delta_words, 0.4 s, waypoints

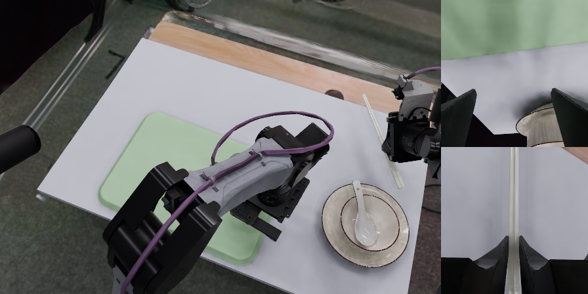R 368 750 411, -11 74 66, 99 1 16, 11. L 123 763 250, -1 100 0, 54 1 84, 87. Camera 837, 0 88 48, 100 0 0

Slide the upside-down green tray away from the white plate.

R left 1 up 6 tipaway 1 close 11 L left 4 down 12 near 10 tipnear 2 tipleft 1
